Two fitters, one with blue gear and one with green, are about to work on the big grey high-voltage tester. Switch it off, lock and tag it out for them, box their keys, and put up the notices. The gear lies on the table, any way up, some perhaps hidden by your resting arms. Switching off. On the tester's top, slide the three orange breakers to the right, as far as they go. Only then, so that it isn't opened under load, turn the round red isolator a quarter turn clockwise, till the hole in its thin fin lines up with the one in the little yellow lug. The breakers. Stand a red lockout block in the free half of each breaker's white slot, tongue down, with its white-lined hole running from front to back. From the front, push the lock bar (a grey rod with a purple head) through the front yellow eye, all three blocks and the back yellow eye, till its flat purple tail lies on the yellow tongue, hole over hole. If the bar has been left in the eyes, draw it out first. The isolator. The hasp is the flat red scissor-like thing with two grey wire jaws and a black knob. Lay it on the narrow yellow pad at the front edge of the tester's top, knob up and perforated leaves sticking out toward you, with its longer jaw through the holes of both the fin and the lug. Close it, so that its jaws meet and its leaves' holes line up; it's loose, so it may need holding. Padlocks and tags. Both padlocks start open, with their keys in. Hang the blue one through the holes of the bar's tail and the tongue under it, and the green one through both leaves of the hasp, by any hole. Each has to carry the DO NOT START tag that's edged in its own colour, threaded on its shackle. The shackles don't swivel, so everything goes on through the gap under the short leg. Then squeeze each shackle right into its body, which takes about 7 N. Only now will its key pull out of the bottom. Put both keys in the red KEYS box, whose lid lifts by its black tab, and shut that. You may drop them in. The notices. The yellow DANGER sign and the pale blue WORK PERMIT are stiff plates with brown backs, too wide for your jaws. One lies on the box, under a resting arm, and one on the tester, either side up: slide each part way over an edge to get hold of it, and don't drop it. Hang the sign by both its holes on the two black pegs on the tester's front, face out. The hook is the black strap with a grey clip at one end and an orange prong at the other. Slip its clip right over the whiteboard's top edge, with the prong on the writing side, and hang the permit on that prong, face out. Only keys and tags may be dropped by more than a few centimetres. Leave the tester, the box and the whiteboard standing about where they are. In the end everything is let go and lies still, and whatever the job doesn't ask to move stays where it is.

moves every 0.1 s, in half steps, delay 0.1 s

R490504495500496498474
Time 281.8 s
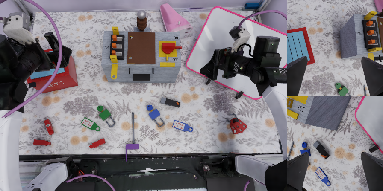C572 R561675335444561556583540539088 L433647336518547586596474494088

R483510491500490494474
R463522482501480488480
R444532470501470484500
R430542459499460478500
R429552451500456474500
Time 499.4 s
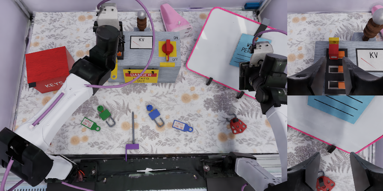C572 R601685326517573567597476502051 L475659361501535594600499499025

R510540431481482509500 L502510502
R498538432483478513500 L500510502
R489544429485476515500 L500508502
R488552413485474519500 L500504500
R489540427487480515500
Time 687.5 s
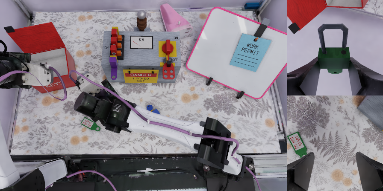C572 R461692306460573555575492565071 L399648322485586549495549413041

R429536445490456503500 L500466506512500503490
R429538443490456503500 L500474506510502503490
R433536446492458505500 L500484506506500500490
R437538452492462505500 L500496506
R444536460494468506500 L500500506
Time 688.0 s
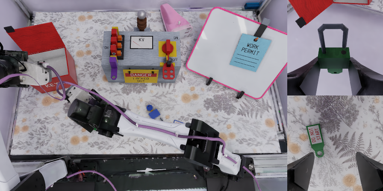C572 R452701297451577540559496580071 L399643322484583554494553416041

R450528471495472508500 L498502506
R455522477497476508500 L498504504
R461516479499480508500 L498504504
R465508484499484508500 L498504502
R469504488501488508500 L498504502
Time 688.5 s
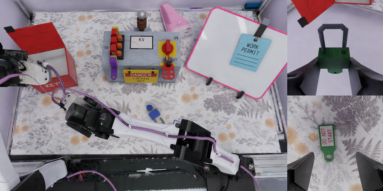C572 R448708294448579533552498586071 L399643322484582554494554416041

R470504492501490508500 L498506502
R472506494501492508500 L498504502
R472508496501492508500 L498504502
R474510496501492508500 L500504502
R476504496501492508500
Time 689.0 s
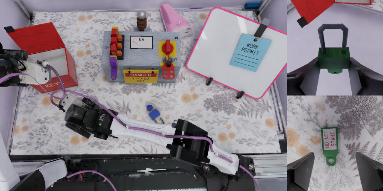C572 R446710294447579532550499586071 L399644322484583554494554416041

R478498497501492508500
R480496497502494506500
R482496495502494506500
R482496495502494506500
R484496495502494506500
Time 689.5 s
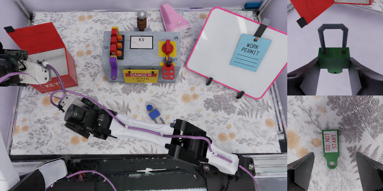C572 R445711294446578531550500587071 L399644322484583554494553416041

R486496495502494504500
R490498495
R494500496
R496500498
hold
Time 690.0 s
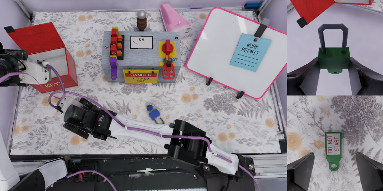C572 R443711293444577530547500588071 L399644322484583554494553416041

hold
hold
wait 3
R496514502
R490528503
R486538505
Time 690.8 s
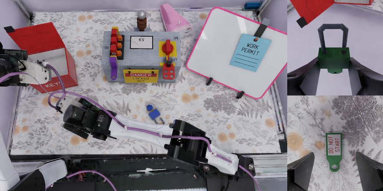C572 R442711293443577530547500588071 L399644322484583554494554416041

R486540505
R488530503
R488518505
R488508505
R490506505
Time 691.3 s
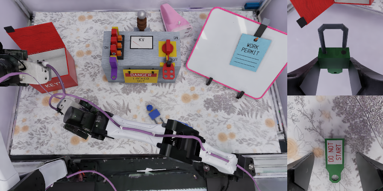C572 R440719294444577530547500588071 L399644322484583554494554416041

R492510505
R492514505
R494516506
R496512504
R498506504
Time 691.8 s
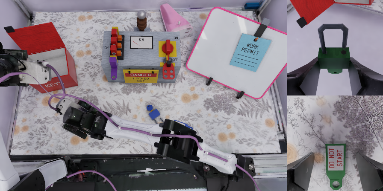C572 R439721294444577530547500588071 L399644322484583554494554416041

hold
hold
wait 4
R502500502500500502460
R502500502500500502460
R502500502500500502461
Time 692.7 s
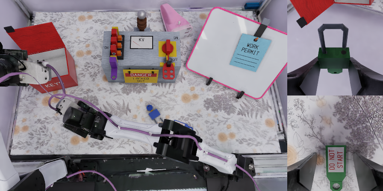C572 R438721294443576530547500588033 L399644322484583554494554416041

R506504500500500500489
R508506499498500498493
R508506497
R510504497
R510504495
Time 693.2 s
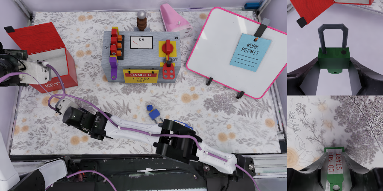C572 R437721295441575531547500588023 L399644322484583554494554416041

R512486497
R512468497
R512444497
R510420497
R520414493494512496500
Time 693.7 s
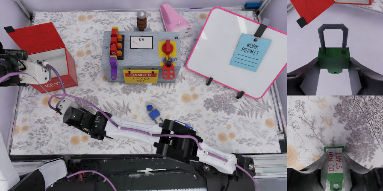C572 R439720294444578529546500589023 L399644322484583554494554416041

R526412496492522497500
R540426495486536497500
R550436497486548497500
R554448499486556495500
R560458502488560495500
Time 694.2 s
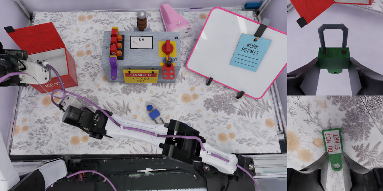C572 R445716292453583529558504582023 L399644322484583554494554416041

R566470500488564493500
R570480498491564491500
R570478500494566494500
R568474500498566494500
R570468502500566494500
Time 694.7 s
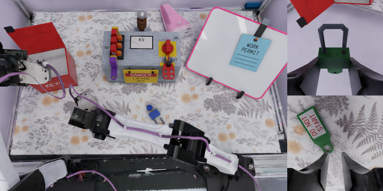C572 R459717290473590534584504555023 L399644322484583554494554416041

R568462502504566496500
R570462502506564496500
R574464503510564495500
R574464505512564495500
R576466507516564493500
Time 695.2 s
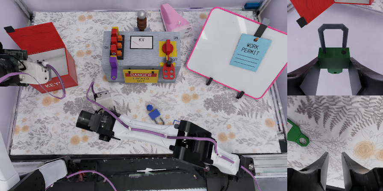C572 R471717289490591540597500522023 L399644322484583554494554416041

R580466507518564493500
R582464509522564493500
R583460511526562494500
R583456515528562494500
R585454517532560496500
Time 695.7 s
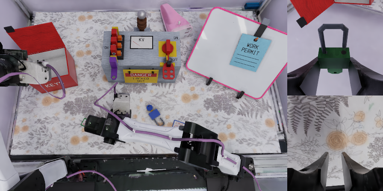C572 R484716289510589545599496487023 L399644322484583554494554416041

R583456519534556496500
R567460518530542496500
R555466518530536496500
R547472517528530496500
R549476517526526496500
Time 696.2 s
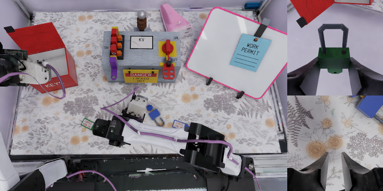C572 R494715290523584550592497461023 L399644322484583554494554416041

R543474515524522496500
R529474516522514497500
R519476515518508497500
R515482513516504495500
R511486513514502495500
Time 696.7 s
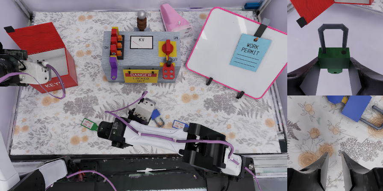C572 R498717290529581551588498453023 L399644322484583554494554416041

R507490512514500497500
R507490512512500497500
R505488512512498497500
R503482512512498497500
R503482512512498497500
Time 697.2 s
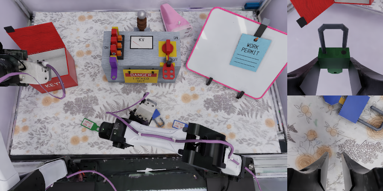C572 R499718290529581551588499452023 L399644322484583554494554416041

R505480512512498495500
R505480512512498495500
R505482510510498495500
R504484506508500497500
R504486504
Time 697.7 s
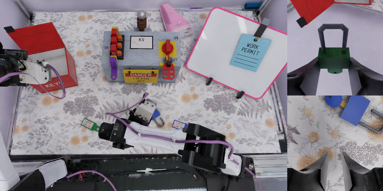C572 R499717291530578555588500452023 L399644322484583554494554416041

R500488502
R498492502
R498496500
hold
hold
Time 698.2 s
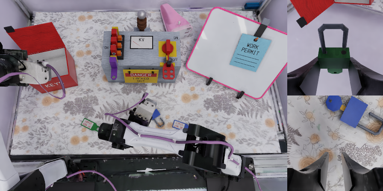C572 R500716292531577556588500452023 L399644322484583554494554416041

hold
R498484498498498500540
R496468498496496500540
R478464493490484501539
R463464490482472503511
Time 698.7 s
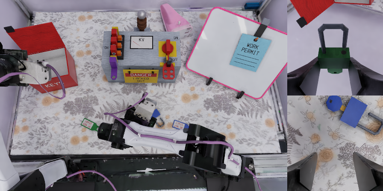C572 R498713292530577557588500453064 L399644322484583554494554416041

R451480485476460500507
R441496480472452500500
R433508480470446502500
R425518479472442504500
R421520481474440504500
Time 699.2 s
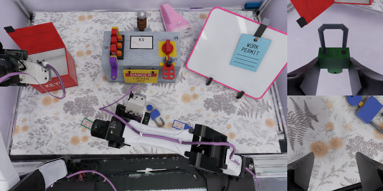C572 R492709291519582554596496473071 L399644322484583554494554416041

R417520485476438506500
R415520487478436507500
R415524489482436507500
R414528491484434507500
R414528495488434507500
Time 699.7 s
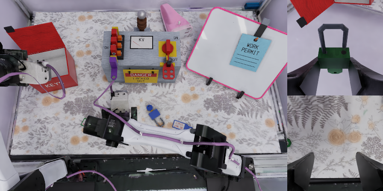C572 R479707289498587549600497509071 L399644322484583554494554416041

R412522496491434509500
R410518498493434512500
R410514500497434514500
R408512502499434514500
R408508502503434516500
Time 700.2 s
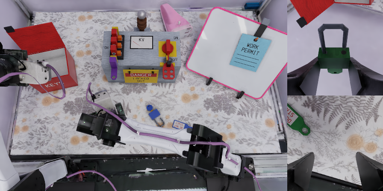C572 R469707288479588543590500543071 L399644322484583554494554416041

R406504504505434516500
R408500504507434518500
R405498506509434519500
R403500508513434519500
R401502512515436521500
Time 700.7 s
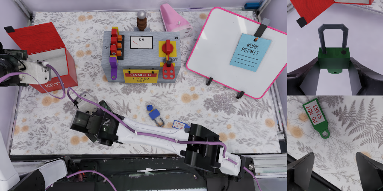C572 R458704289461584537571501571071 L399644322484583554494554416041

R419508511511452519500
R425518511509460517500
R431522514507466516500
R431524514507470516500
R437524514505474516500
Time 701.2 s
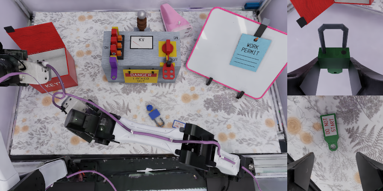C572 R450705290451581533554498584071 L399644322484583554494554416041

R445522513503480516500
R449520511501484516500
R453522511499488516500
R455526511499490514500
R457532511497492512500
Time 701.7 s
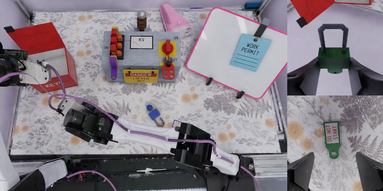C572 R447707290448579533549496587071 L399644322484583554494554416041

R459528511497492512500
R461520510497492514500
R463512510497492514500
R463508508497492514500
R465508508497492514500
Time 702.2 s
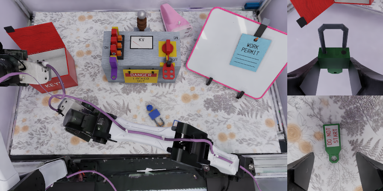C572 R447710291449579533549496587071 L399644322484583554494554416041

R466508506497492514500
R470510506499494512500
R476506504499496510500
R482500503499496508500
R488494499500498506500
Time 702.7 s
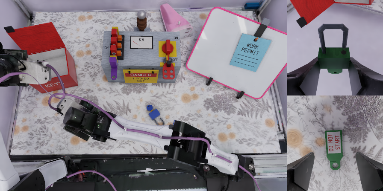C572 R443712292445578530547499588071 L399644322484583554494554416041

R494492502
R500494502
R502496500
R502496500
R502496500
R502498500
R504500500
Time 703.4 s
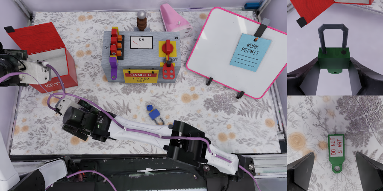C572 R442711292442576529546501589071 L399644322484583554494554416041

R506502500
R506502500
R504502500
R504502500
R502516502500498498500
R498530506
R494542508500496498500
R492550507
R490550507502494498500
R488540503502494500500
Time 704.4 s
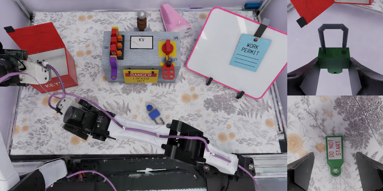C572 R442716293444577529546500589071 L399644322484583554494554416041

R484528503502494502500
R484522503500494504500
R484524503
R484524503
R482522503
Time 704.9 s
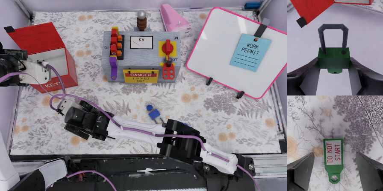C572 R441720293444578529545499589071 L399644322484583554494554416041

R482514501
R484508501502496504500
R486504499502496504500
R486502499
R486502499
R488502499
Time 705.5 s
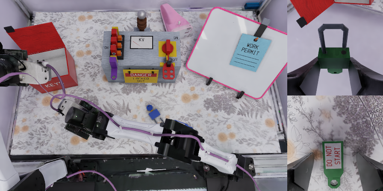C572 R440721294444578529545499589071 L399644322484583554494554416041

R490504499
R494504498
R496504498
R498504498
hold
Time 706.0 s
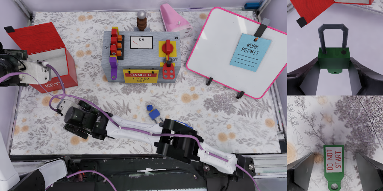C572 R439721294442576529544499590071 L399644322484583554494554416041

hold
hold
hold
R502502498500500500460
R502502498500500500460
R502502498500500498461
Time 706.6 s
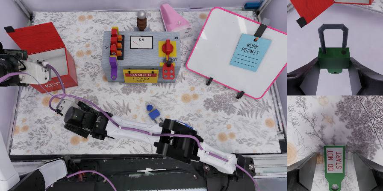C572 R439721294442576528544500590033 L399644322484583554494554416041

R504502500500500498489
R504502500500500498490
R504502500500502498491
hold
R504486500
R504468502
R504444502
R504422500
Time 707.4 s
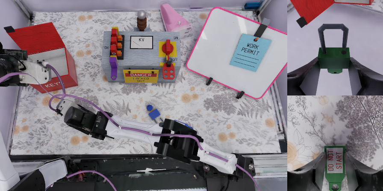C572 R439720294442577528544500590033 L399644322484583554494554416041

R516424497494510498490
R532434494490520495490
R551448491485532491490
R559450490483544491490
R563446492484552493490
